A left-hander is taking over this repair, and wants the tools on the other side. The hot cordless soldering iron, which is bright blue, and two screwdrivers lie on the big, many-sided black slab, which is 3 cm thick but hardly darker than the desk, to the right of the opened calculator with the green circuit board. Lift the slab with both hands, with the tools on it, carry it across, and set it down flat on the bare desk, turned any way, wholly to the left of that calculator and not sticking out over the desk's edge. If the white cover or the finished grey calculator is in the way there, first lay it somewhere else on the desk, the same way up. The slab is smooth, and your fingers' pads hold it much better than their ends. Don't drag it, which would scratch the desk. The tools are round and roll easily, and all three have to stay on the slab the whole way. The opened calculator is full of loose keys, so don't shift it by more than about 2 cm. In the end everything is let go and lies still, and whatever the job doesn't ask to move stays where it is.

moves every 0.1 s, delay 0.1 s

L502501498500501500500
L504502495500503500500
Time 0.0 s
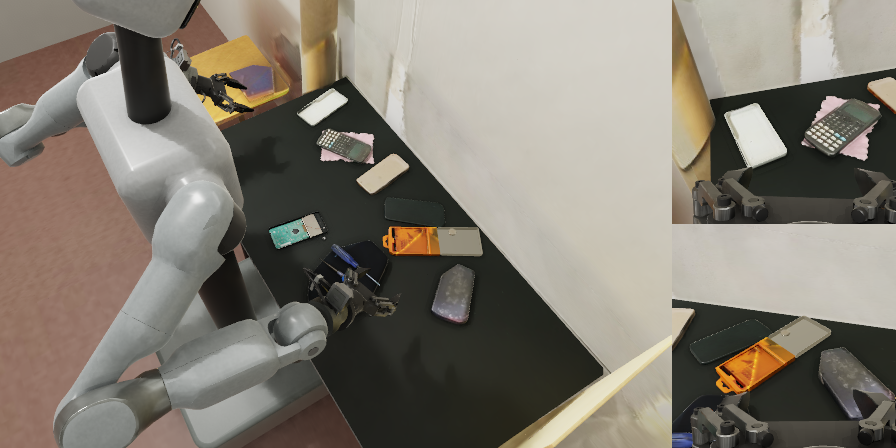C558 R532769377558556559571500430090e410701290 L445770524577559524528502404089e322725447

L514506484501509502500
L522511474502515503500e491489539
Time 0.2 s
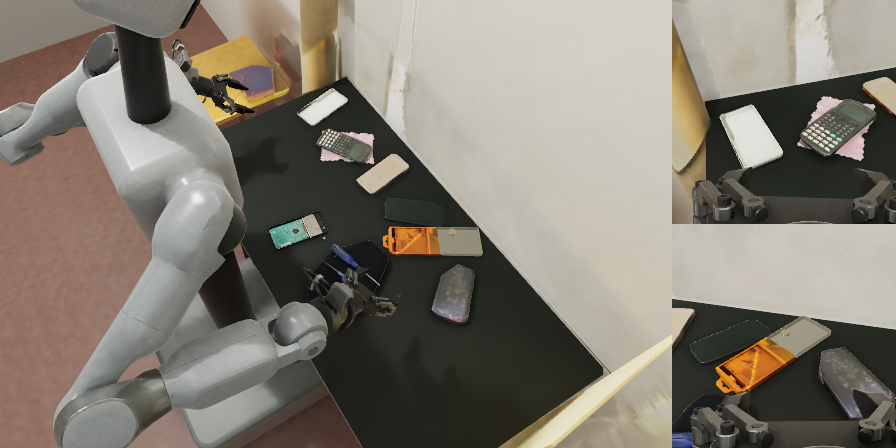C558 R532769377558556559571500430090e410701290 L447771521577560520523503403089e321724451

L535515460502523503500e494489560
L540521451502527505500
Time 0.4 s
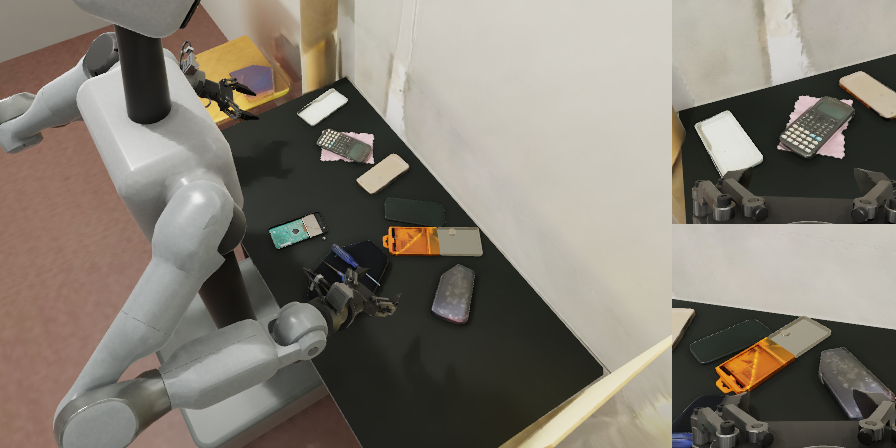C558 R532769377558556559571500430090e410701290 L454774513579561509508505400089e320722462

L545522446502530505500
L546522445502531505500
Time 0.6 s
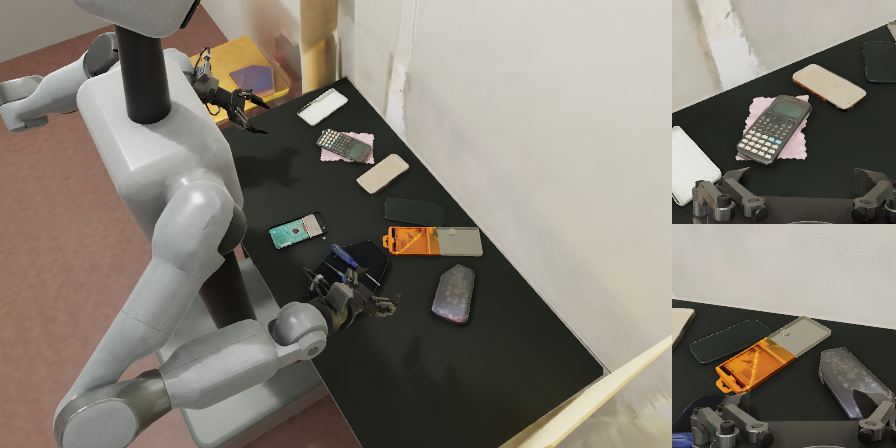C558 R532769377558556559571500430090e410701290 L463778502577564494486507401089e324723478

L546522447503530506500
L545522447503530506500e562508587
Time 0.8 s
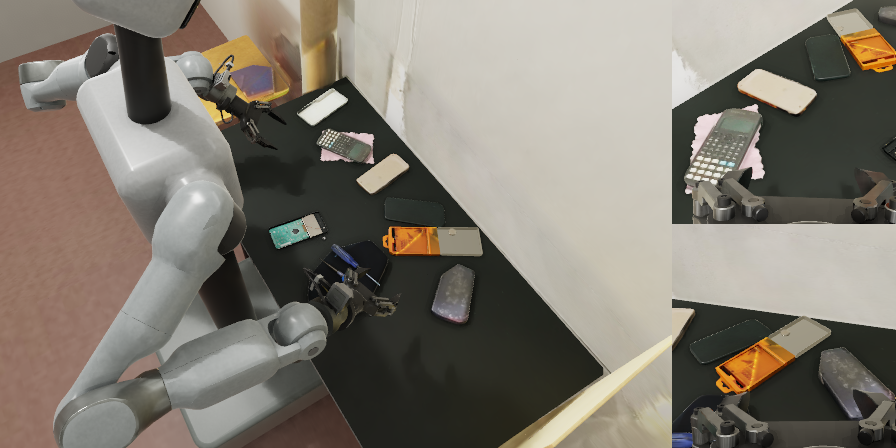C558 R532769377558556559571500430090e410701290 L472782491571567479465508407089e333725495

L546522447503531505500e575516572
L545524449503531505500
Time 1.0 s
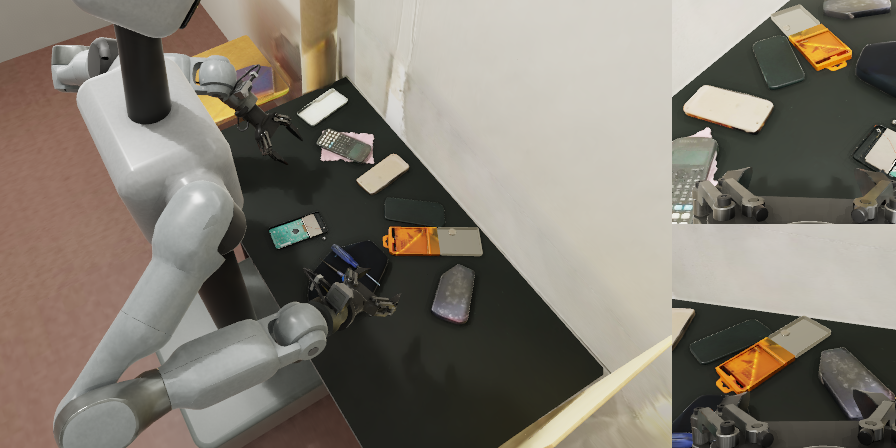C558 R532769377558556559571500430090e410701290 L481787479562570465445508417089e347729509

L547522449503530505500
L548521448503530505500
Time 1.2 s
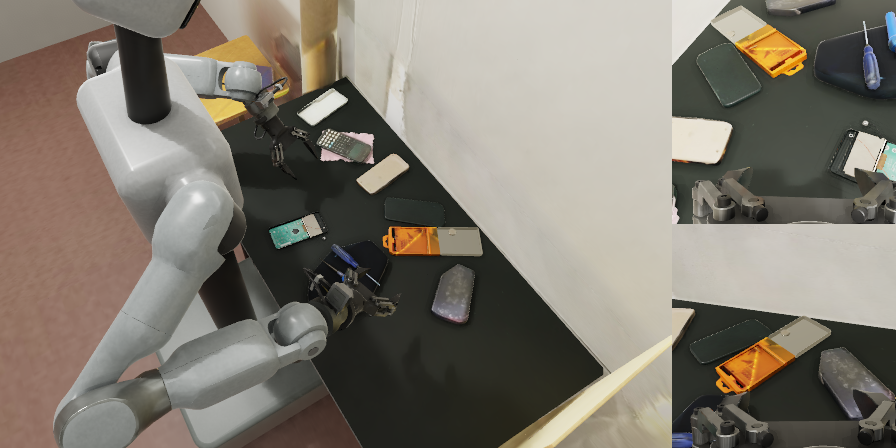C558 R532769377558556559571500430090e410701290 L490791468550573454427507432089e366736516

L549521449503530505500
L549522450504530505500
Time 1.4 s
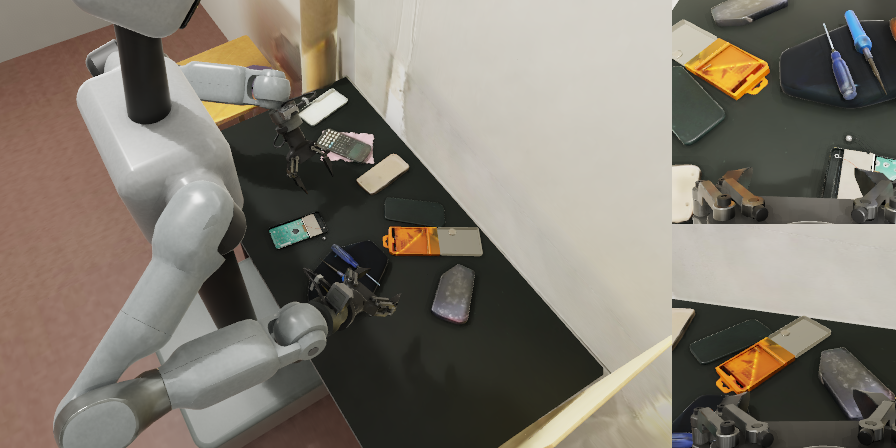C558 R532769377558556559571500430090e410701290 L499795456537576446414506450089e386742517

L547522452504529505500
L545522453503528505500
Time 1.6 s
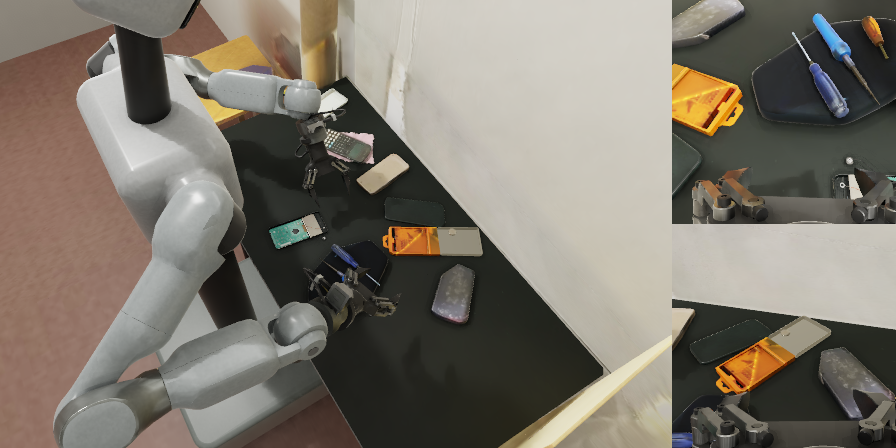C558 R532769377558556559571500430090e410701290 L508799445522578441405504470089e407744514

L538520464503523505500
L531517472503518504500
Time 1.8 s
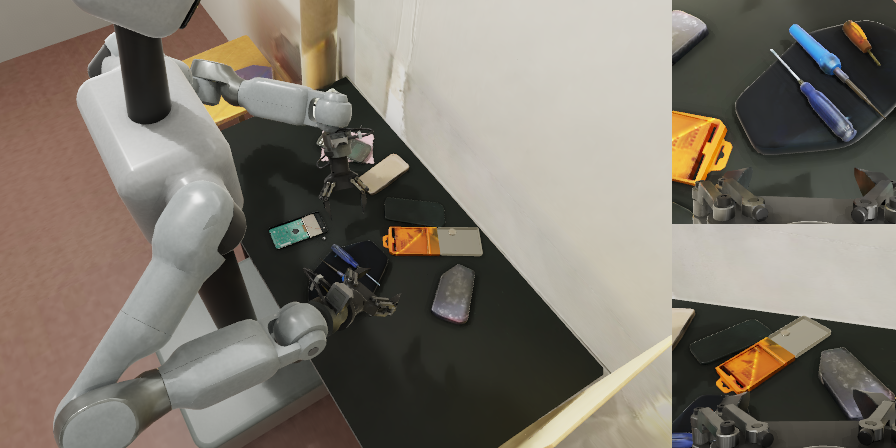C558 R532769377558556559571500430090e410701290 L516803436509579440401502488089e424744509

L518512486502510503500
L509507494502504502500e524485501
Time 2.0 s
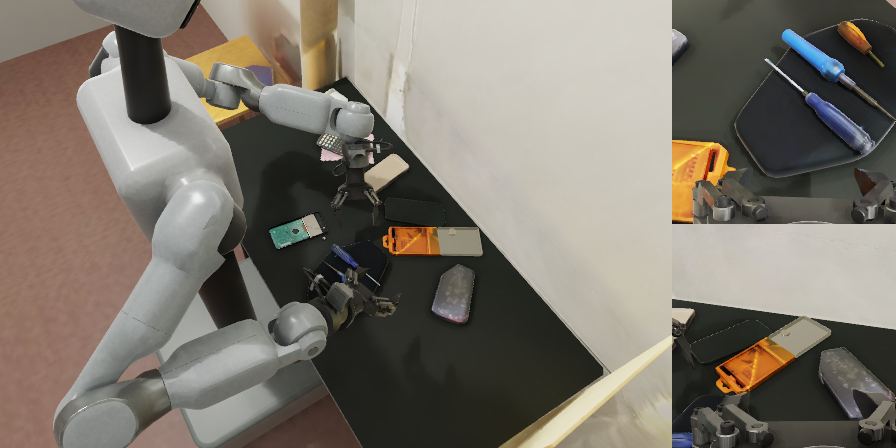C558 R532769377558556559571500430090e410701290 L520805431502580440400501497089e434742506

L503504501e511487508
L501502503
